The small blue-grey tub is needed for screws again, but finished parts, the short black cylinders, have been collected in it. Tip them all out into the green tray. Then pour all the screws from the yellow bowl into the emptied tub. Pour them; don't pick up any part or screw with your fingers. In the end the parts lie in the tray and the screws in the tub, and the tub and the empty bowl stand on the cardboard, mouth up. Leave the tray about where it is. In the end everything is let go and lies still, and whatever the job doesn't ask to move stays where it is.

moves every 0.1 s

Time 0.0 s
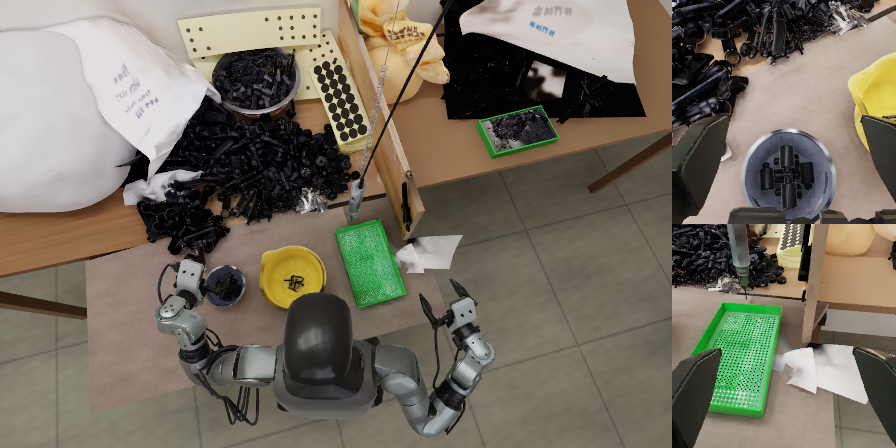C571 R563730292457528586590503543082e556731220 L425733304527559576595497468082e426732243

L490510499498497496460
L481521498496493492460
L474529498495490490472
L471530498495489490491
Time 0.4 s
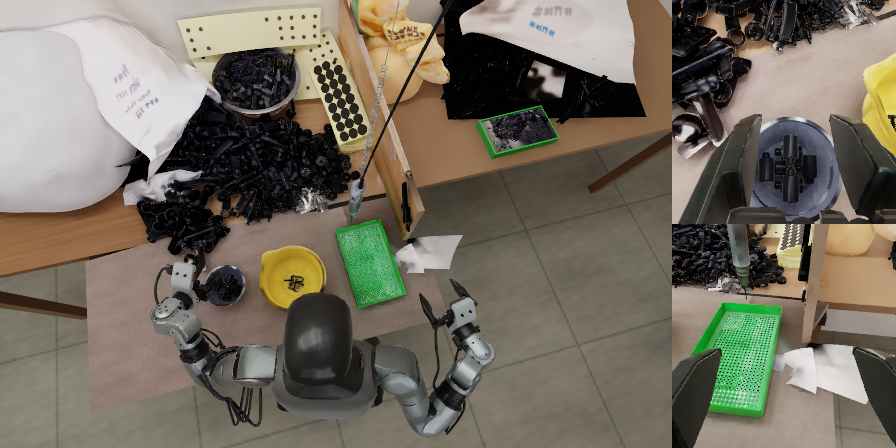C571 R563730292457528586590503543082e556731220 L419741303528560575596485476041e428734242

L477522498496491493500e500499494
L479520498496491493500e497496494
L485517499497493491500
L485516501497493491500
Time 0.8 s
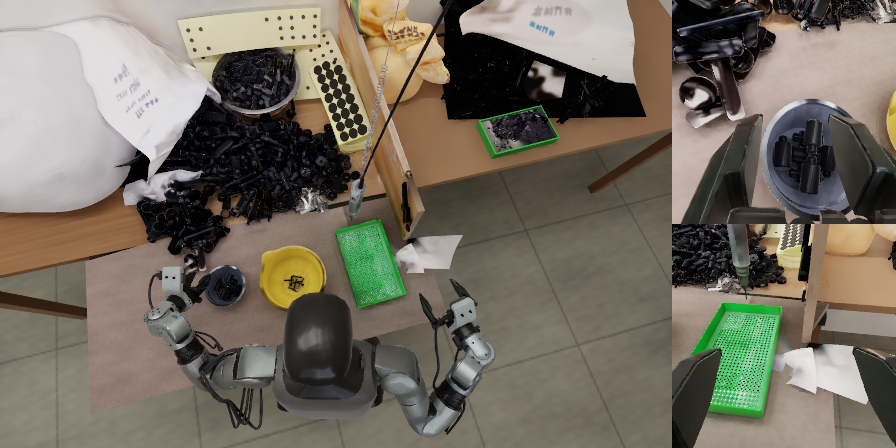C571 R563730292457528586590503543082e556731220 L412749302525562575596475488040e428734240

L489510501498495495500
L492509500498497496500
L493509500499497497500
L494509500499497497500
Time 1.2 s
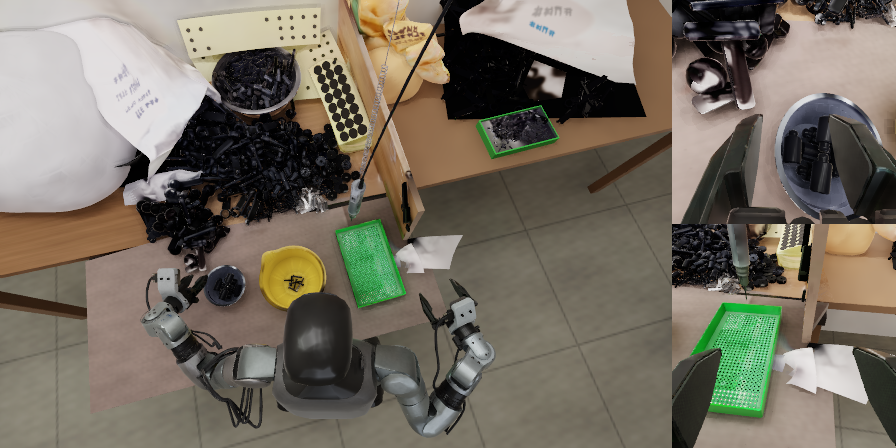C571 R563730292457528586590503543082e556731220 L409753302525562574595468494040e428735241

L495507501499498498500
L495506501499498498500
L496505501499498498500
L495503501
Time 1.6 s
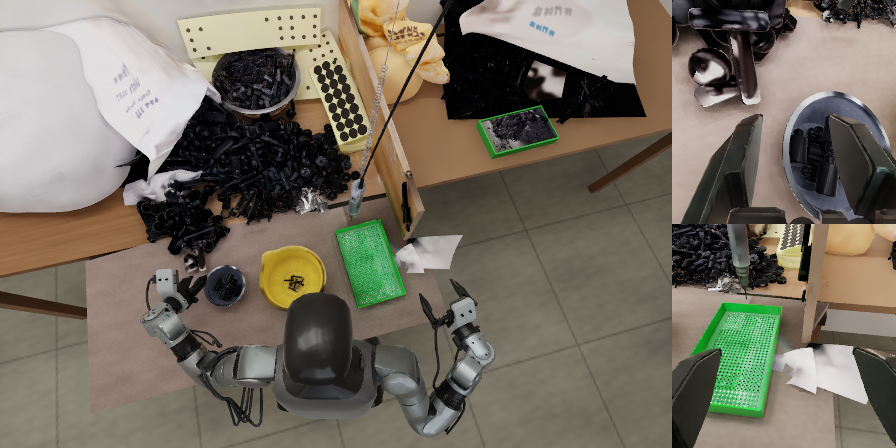C571 R563730292457528586590503543082e556731220 L408756302526562574593465497040e428735242

L495504500499498499500
L496503500
L497501501
L498499501
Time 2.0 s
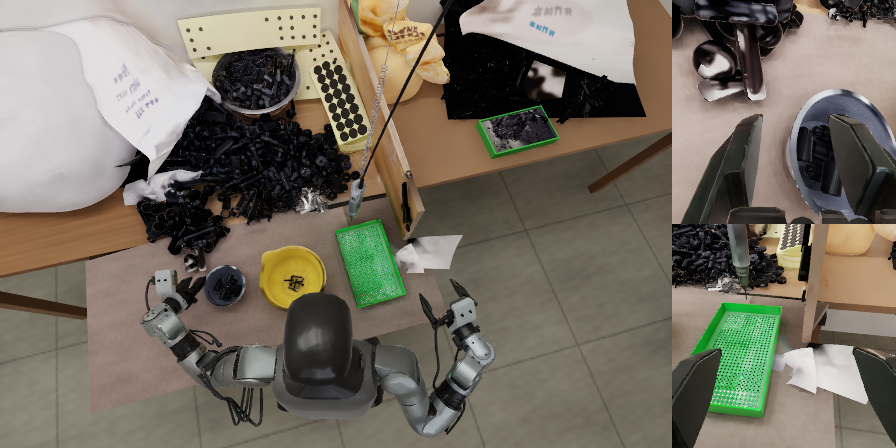C571 R563730292457528586590503543082e556731220 L407757301526562574593463499040e428735242

L499498502
L499498502
L499498501
L499498501
hold
